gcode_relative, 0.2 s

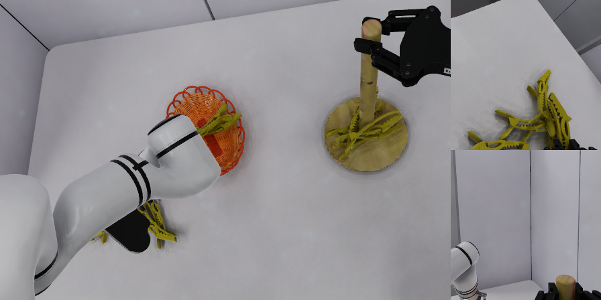R 467 -46 322, 39 91 -9, 92 -40 0, 22. L 371 365 48, 8 59 -80, 62 60 50, 13. Camera 144 -12 863, 33 22 -92, 2 -97 -22

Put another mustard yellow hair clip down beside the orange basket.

T1 G91 G1 X0.0 Y0.0 Z0.0 A0.0 B0.0 C0.0 S0.0
T2 G91 G1 X0.2 Y2.4 Z19.7 A0.2 B-0.1 C0.1 S0.0
